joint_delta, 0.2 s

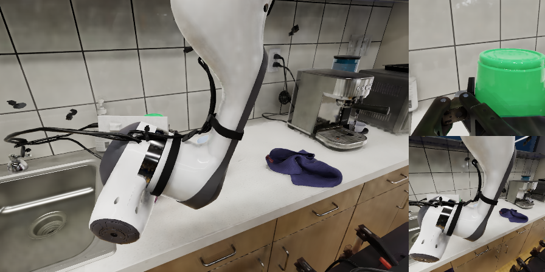R joints 25 34 20 -123 -118 90 -28, 605 266 215, 92 -39 4, -39 -92 -2, 68. Camera 46 371 451, 82 -38 -43, -42 -91 -1

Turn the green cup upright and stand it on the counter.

R483431540460616513518499
